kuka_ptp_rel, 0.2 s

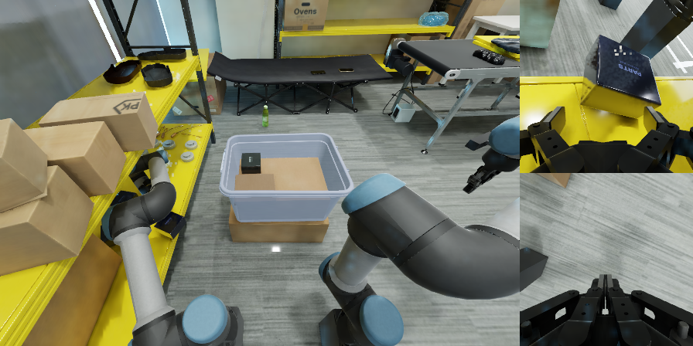R joints -242 -94 87 -82 -90 -87, 334 -589 703, 0 0 -100, 43 -90 0, 1. L joints -150 -16 27 -47 -102 -226, 528 646 287, -58 -58 -57, -80 33 49, 85. Camera -120 77 1240, 69 3 -72, 2 -100 -2

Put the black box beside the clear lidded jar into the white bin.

R: GRIP(0.0)
L: PTP_REL {A1 -4.60, A2 -0.41, A3 1.35, A4 2.47, A5 5.64, A6 -10.08}
L: GRIP(84.9)
